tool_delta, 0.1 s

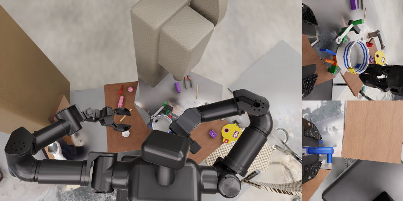R 143 1176 178, 2 100 0, -72 1 -69, 13. L -108 1120 266, 82 57 3, 4 0 -100, 54. Camera 1302, 1 95 32, 100 -1 0

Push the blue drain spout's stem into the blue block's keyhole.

R494500500499500500487 L500500500500500500501
